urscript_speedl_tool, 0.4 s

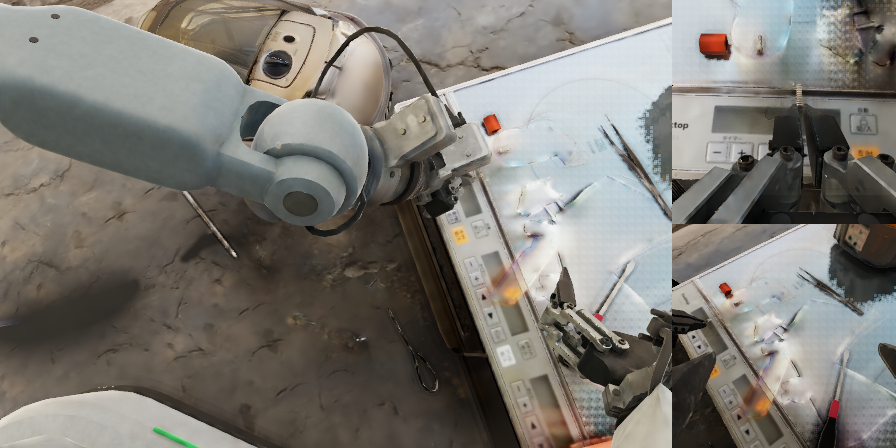R 222 481 58, 21 66 72, 96 0 -28, 101. L 121 625 206, 57 79 20, 34 0 -94, 5. Camera 864, -7 97 24, 100 7 0

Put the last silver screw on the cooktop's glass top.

speedl(in_tool([0.000, 0.000, 0.000, 0.00, 0.00, 0.00]), a=5) # right
rq_move(1) # right
speedl(in_tool([0.068, 0.017, 0.107, -0.02, 0.01, 0.02]), a=5) # left
rq_move(255) # left
